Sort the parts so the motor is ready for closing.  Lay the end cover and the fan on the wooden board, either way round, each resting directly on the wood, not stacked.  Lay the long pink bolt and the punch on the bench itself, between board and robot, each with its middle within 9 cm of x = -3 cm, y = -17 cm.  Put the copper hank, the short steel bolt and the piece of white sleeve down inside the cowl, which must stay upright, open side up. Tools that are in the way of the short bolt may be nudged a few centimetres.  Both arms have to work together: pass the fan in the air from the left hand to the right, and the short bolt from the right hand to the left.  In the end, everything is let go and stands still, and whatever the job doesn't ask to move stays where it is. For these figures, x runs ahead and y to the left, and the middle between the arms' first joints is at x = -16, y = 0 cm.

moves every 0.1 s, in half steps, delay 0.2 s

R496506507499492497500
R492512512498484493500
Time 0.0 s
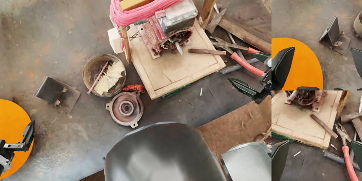C579 R565626288445560559574502567082e588622229 L431630256503559581600497499082e449628198

R488516519497476491500
R489518522498474487500
R489518522497474489500e522464515
R489520522497474489500e522460515
R483518522496474492500
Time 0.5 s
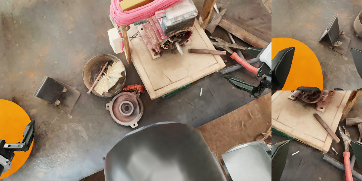C579 R563630293441564549563498577082e590619233 L431630256503559581600497499082e449628198

R484518524498476493500
R488512517498482493500
R492514518499480491500e510472522
R492512518499480491500e509468526
R490512520499478491500
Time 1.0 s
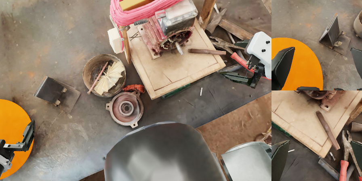C579 R560634296439570536549498587082e592614238 L431630256503559581600497499082e449628198

R488510517499482496500
R491510516500480494460
R493510515498482493460
R493508515499482491466e502470526
R496506513500484492485e503468524
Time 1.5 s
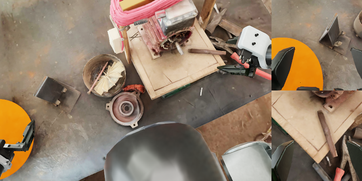C579 R558637300437574525535498594049e593609243 L431630256503559581600497499082e449628198

R494504513499484496495
R492502512501486498500
R494500513501488498500
R495500509501490496500
R497500510501490496500e499478516
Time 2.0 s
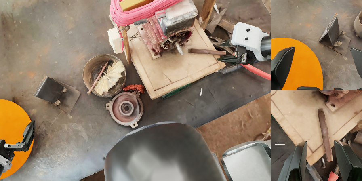C579 R557640302439577517524499597035e593605248 L431630256503559581600497499082e449628198

R497498510502490494500e500476515
R495498511501490498500
R492496512502492501500
R496496511503492499500
R500496508503494497500
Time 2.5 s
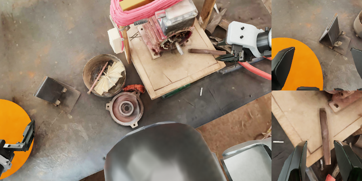C579 R556641303440579512518499598035e592602252 L431630256503559581600497499082e449628198

R499496510503492497500e498480512
R499496510503492497500e496478513
R495494511503492499500
R493496510503492499500
R495494511503494499500
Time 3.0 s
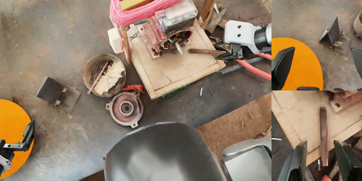C579 R555642304441581507512500599035e591601254 L431630256503559581600497499082e449628198

R500496508
R500494506
R500490506
R498488508
R498488508
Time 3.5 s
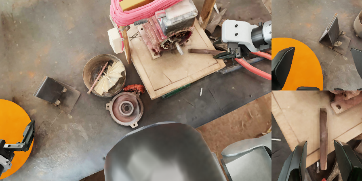C579 R555643304442581505510501600035e590601256 L431630256503559581600497499082e449628198

R498488508
R500488508
R500488508
R498488508
R498488508
R498488508
R498488508
R498488508
R498488508
R498490508
R498490508
R500492506
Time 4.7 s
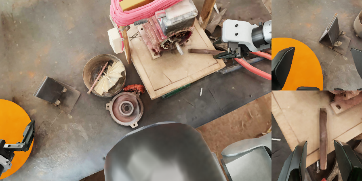C579 R555643304441581505510500600035e590601256 L431630256503559581600497499082e449628198

R501492504
R501494504
R499494504
R501494504
R501494504
R501494504
R501496503
R501496503
R499504504
R496512505
R494518505
R495518503
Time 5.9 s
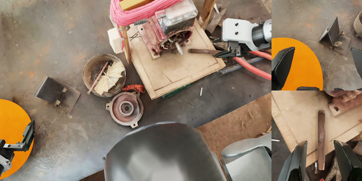C579 R554643305441581506509499600035e590602256 L431630256503559581600497499082e449628198

R497516503
R497514503
R497514503e499494504
R497512503e499492504
R496510501
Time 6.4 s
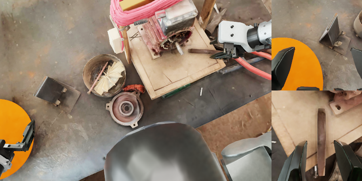C579 R554646306442581506509499600035e589603257 L431630256503559581600497499082e449628198

R496508501
R496508501
R495508503
R495508503
R497508503
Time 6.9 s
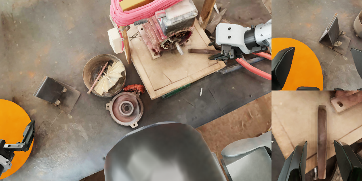C579 R553649305442581506509499600035e589603257 L431630256503559581600497499082e449628198

R497506501
R497506501
R497506501
R497508501
R497508501
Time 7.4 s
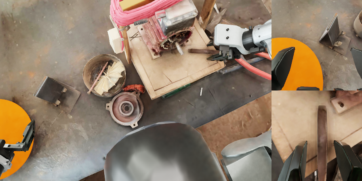C579 R553650305441581506509499600035e589604257 L431630256503559581600497499082e449628198

R497510501
R497510501
R500510500
R501510498
R501510496496502499466
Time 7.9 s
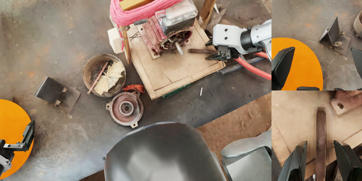C579 R552650306441580507508498600035e589605258 L431630256503559581600497499082e449628198

R501508496496502499466
R503508499499504497480
R503508499499502497487
R503506499498502499487
R503508497498502499487
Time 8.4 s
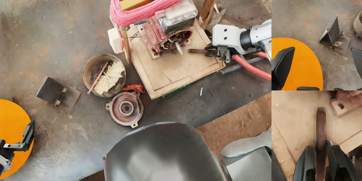C579 R552651306441581506508498600014e589605258 L431630256503559581600497499082e449629198

R503508497
R503506499
R503508499
R503508497
R503506497
R503506497
R503508499
R503508499
R504496493 L509500505505506504500
R505486489 L516502509508512507500
R505476483498498499490 L525500514513518512500
R500470481499494502490 L527498515514522515500
R495464482501492504490 L529498515514524515500e520512483
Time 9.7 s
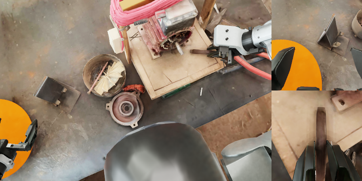C579 R554650305443582506509499600014e590603257 L433631257505556583600499494082e451630197

R493474489501494504490 L520498510510516509500e510500480
R495482484501492504490 L520496510510514507500
R497488476501488504490 L517494512510512507500
R499488468501486504490 L519498512510514509500
R497486470503484505490 L522500511510516509500
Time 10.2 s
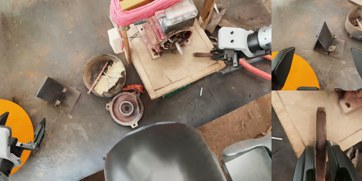C579 R555646300443582502505501600014e591599254 L437631259511550586598507483082e454633195

R496486472503484505490 L522500511510516507500
R496488474505484506490 L524500512510516507500e509500486
R498490472503484505490e506478487 L526500512508516507500e509498484
R499492470503484505490e506476487 L527500513510516507500
R497492470503484505490 L527498515512516508500
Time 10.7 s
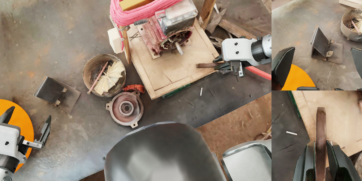C579 R556646292442581495493501600014e593597250 L441631261518545588595515473082e457635194

R494492473502486507490 L526500512510514507500
R496494474503488505490 L522500511508514507500
R496496472503488505490 L520500510508512507500
R499500468503488505490 L518502510508512507500
R499502470503486503490 L518502510508512507500
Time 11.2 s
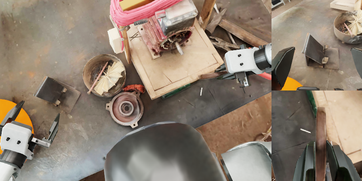C579 R557646286441580490485501599014e594594247 L445631264524540589591522465082e459635193

R501502469501486503490 L518502508508512507500e504498493
R501502471501488503490 L518502508506512506500e502498492
R501504471501488503490e504490489 L520500508508512507461
R501508471501488503490e501490490 L520498508508514507461
R499510468501488503490 L518498510510514507475
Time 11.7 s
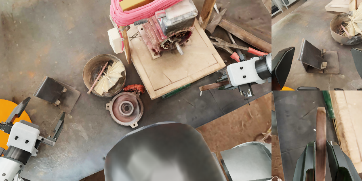C579 R558647279441579485476501597014e595594243 L449632265529537588587528460068e461636193

R498510468501488504490 L517500507508514507494
R500510466499488502490 L518500508509512505500
R501508471499488502490 L517500507509512505500
R501512471499488502490 L517500507509512505500
R501516471499490502490 L517500507508514507500
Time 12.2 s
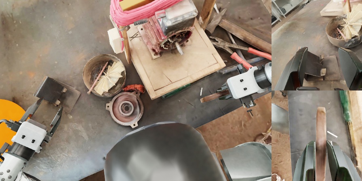C579 R558649273442579480467500595014e596594241 L452632267535532588582535454044e461637194

R502520467497490501490 L517500507508512507500
R501518469497490501490e501498498 L515498507508512507500e497496497
R500516473497490503490e500498500 L515498505508512507500e495496496
R501516475497492503490 L513498504507510504500
R502514480497496501490 L513496504508510502500
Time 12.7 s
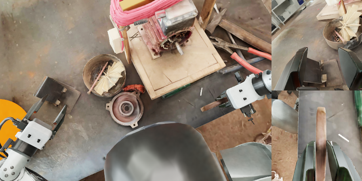C579 R558652267444579475459500591014e596595240 L454633268540531586576542450044e462637194

R501516484 L513496506508510502500
R502516488 L517496507508510502500
R499518489 L517498505508510502500
R501516490 L515498505507508504500
R501516490 L513498504507508504500
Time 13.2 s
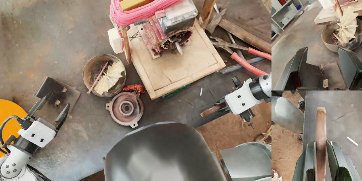C579 R558655265445579474456499590014e596595240 L456633269545527585572546447044e461637195

R501514490496500501490 L513498504505508504500e492496498
R499512491 L511498504506508502500e492494498
R500512492 L511498504506508502500
R501512490 L511496505506506500500
R500512492 L511494505506506502500
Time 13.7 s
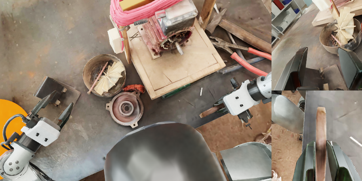C579 R558657265445579473456500590014e596597240 L458633270548527584568549445044e461637195

R500512492 L509494505506506502500
R499510491 L510496503504506501500
R500512492 L510496503503506503500
R500512494 L510498503503506503500
R500512494 L510498503505506504500
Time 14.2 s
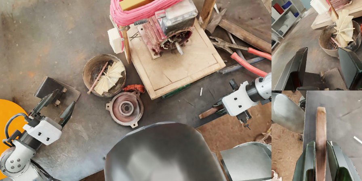C579 R559659265445579473456500590014e596599240 L459633271551525583565551444044e460637196

R500512492 L510498503505506504500
R500510492 L510496503504506501500
R498506493 L508496502
R498504493 L506496502
R498502493497500501521 L504496499
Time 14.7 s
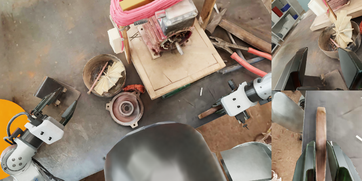C579 R559661265445579473456500590014e596600240 L460633272552525582563554443044e460637196

R498502493497500501521 L504496499
R498502493497502501516 L504496499
R498502493 L504496501
R498502493 L504496501
R498502493 L504496501
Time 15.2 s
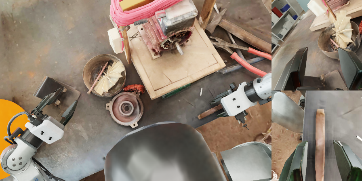C579 R559661265445579473456500590034e596601240 L460633272553525581562554443044e460637197

R499502491 L504496499
R500502494 L504496499
R499500496 L504496499
L504496499
L504496501
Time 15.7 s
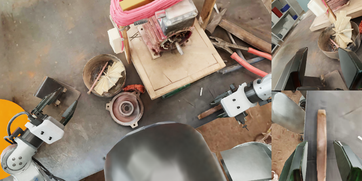C579 R559661264445579473456500590034e596600240 L460633272553525581562554443044e460637197

L502496501
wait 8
L525510501
L551520505
L567528506
L563526507
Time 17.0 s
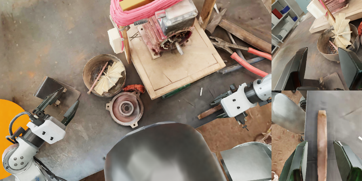C579 R558661264444578473457501590034e596600240 L464634272554523581563553443044e462638196

L555522507
L544518505
L537514503
L530512503
L524510503
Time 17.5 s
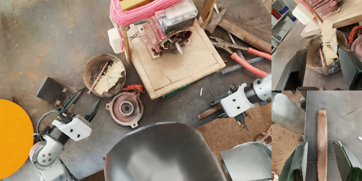C579 R558661264444578473457501590034e596600240 L475639273553524581562554443044e468640194

L522510503
L518508502
L516506501
L516506501
L516506501
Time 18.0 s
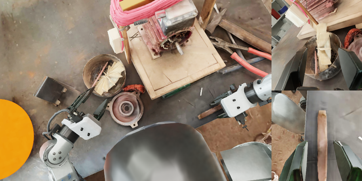C579 R558661264444578473457501590034e596600240 L479640274553524581562554443044e471641194

L515506500
L511502499
L507500498
L504500499
hold
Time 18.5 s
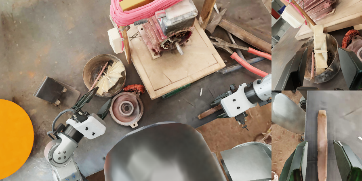C579 R558661264444578473457501590034e596600240 L481641274553524581562554443044e472641194

hold
hold
hold
hold
hold
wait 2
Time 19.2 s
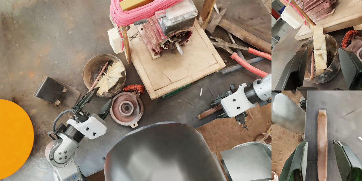C579 R558661264444578473457501590034e596600240 L482641274553524581562554443044e473641194

L505500510498492499500
L510502520496486499500
L513506527494482498500
L511506531494482498500
L512508529496488499500
L511508524
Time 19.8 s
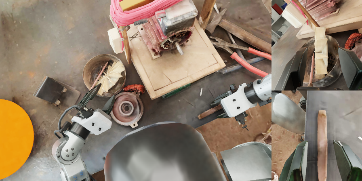C579 R558661264444578473457501590034e596600240 L484642278546525585568552448044e475642195

L510508520
L507508513
L507506511
L507506511
L507504513
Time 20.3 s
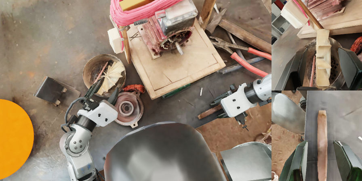C579 R558661264444578473457501590034e596600240 L485643282544526586569552449044e477643198

L507506513
L507504513
L505504510
L503504505
L501502503500500500460
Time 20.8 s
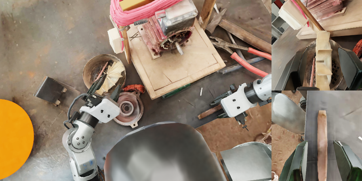C579 R558661264444578473457501590034e596600240 L487643284543526586569552449044e477644200

L501500503500500500460
L501500503500500500471
L502500501500500500481
L502500501500500500481
L502500501500500500481
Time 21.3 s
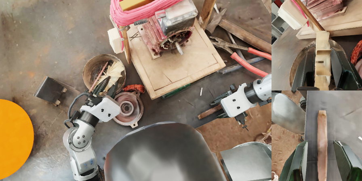C579 R558661264444578473457501590034e596600239 L486644284543526586569552450020e477644200

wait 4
R500488500506498506500 L506490495501506496490
R500476500513498511500 L507482490500510494490
R491462508524498518500 L511472485501512490490
R483456516531496522500 L509468484503512490490
R474460521529496522500 L504472487504508493490
R473466521522496515500 L502478492501506496490
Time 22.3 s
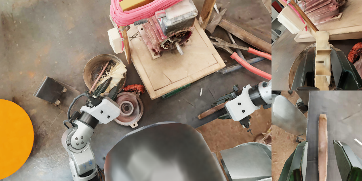C579 R558656264438576479456488589034e596599237 L488640282549524584569549446020e477644201

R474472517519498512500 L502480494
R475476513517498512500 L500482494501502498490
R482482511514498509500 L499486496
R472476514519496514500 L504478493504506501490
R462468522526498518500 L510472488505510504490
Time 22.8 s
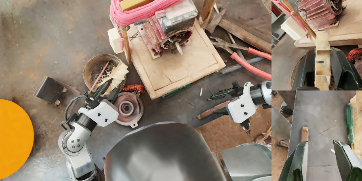C579 R552651267431571488457472586034e596599234 L489636281552522583568548445020e476644201

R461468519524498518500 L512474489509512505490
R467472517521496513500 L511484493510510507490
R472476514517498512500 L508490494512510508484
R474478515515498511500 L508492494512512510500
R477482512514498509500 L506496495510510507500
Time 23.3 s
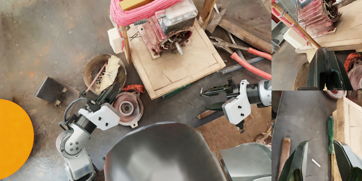C579 R545645270423563497460455580034e596601232 L491632279556520580562554443000e475644201

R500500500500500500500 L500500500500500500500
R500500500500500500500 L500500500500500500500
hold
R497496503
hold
